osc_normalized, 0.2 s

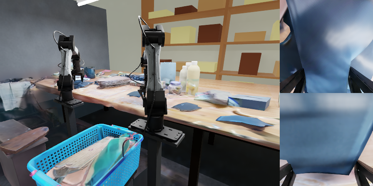R 297 -102 22, -3 -6 -100, -6 -100 7, 86. L 312 668 58, 14 20 -97, 61 -79 -8, 65. Camera -457 -561 316, 78 55 -28, 58 -82 -1

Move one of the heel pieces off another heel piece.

[0.000, 0.000, 0.000, 0.000, 0.000, 0.000, -1.00, -0.004, 0.004, 0.002, 0.003, 0.001, 0.004, -0.62]
